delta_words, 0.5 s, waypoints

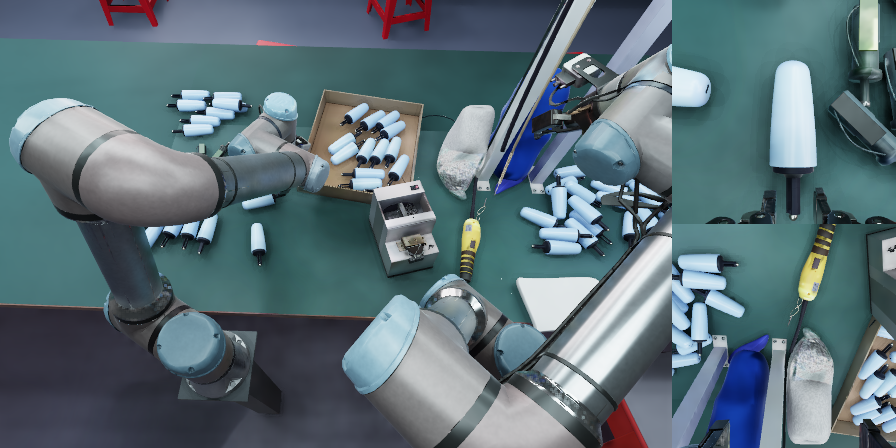R 435 559 531, 2 88 48, -100 1 2, 88. L -160 933 666, -12 99 -4, -30 0 95, 29. Camera 988, 0 86 50, 100 0 0

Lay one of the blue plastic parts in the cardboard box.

L left 3 down 31 ccw 1 tipright 1
